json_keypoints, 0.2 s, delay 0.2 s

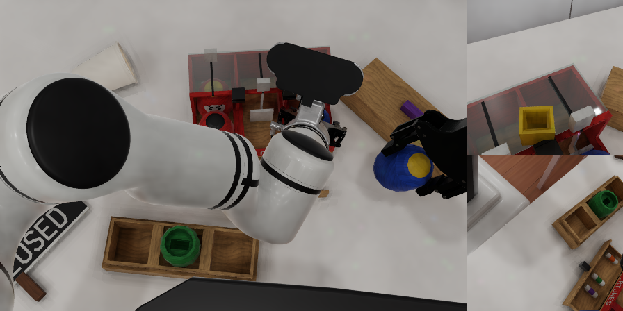R 284 -189 227, 8 37 -92, 73 60 31, 51. L 410 -117 82, 52 -25 -82, -43 -90 0, 57. Camera 105 21 764, 36 -3 -93, -8 -100 0
{"right": {"points": [273.8, -233.6, 337.8, 257.5, -210.3, 215.8, 309.8, -167.2, 237.9]}, "left": {"points": [346.9, -87.6, 180.3, 393.2, -152.0, 82.3, 426.1, -82.3, 82.4]}}

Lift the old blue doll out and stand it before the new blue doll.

{"right": {"points": [273.7, -233.8, 337.7, 272.5, -197.9, 222.2, 294.8, -179.6, 231.6]}, "left": {"points": [346.8, -87.5, 180.2, 401.6, -133.7, 82.2, 417.4, -100.5, 82.3]}}
